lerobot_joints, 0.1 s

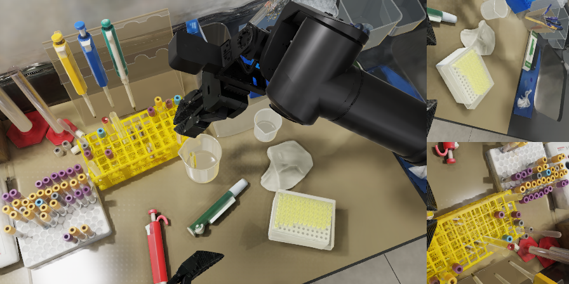R joints -49 -36 45 -110 -13 67 56, 495 -58 185, 17 56 -81, 96 -28 0, 11. L joints -41 61 -77 -157 65 39 31, 211 -58 200, 33 -76 -56, -92 -40 0, 60. Camera 150 2 832, 40 -15 -90, -35 -94 0
{"right_j1.pos": -48.9, "right_j2.pos": -36.0, "right_j3.pos": 45.2, "right_j4.pos": -110.2, "right_j5.pos": -13.0, "right_j6.pos": 67.5, "right_j7.pos": 56.0, "right_grip.pos": 12, "left_j1.pos": -40.7, "left_j2.pos": 60.6, "left_j3.pos": -77.0, "left_j4.pos": -156.8, "left_j5.pos": 64.7, "left_j6.pos": 39.2, "left_j7.pos": 31.2, "left_grip.pos": 63}

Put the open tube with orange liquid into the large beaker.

{"right_j1.pos": -43.7, "right_j2.pos": -42.7, "right_j3.pos": 41.5, "right_j4.pos": -117.1, "right_j5.pos": -14.8, "right_j6.pos": 67.1, "right_j7.pos": 55.8, "right_grip.pos": 4, "left_j1.pos": -40.7, "left_j2.pos": 60.6, "left_j3.pos": -77.0, "left_j4.pos": -156.8, "left_j5.pos": 64.7, "left_j6.pos": 39.2, "left_j7.pos": 31.2, "left_grip.pos": 63}
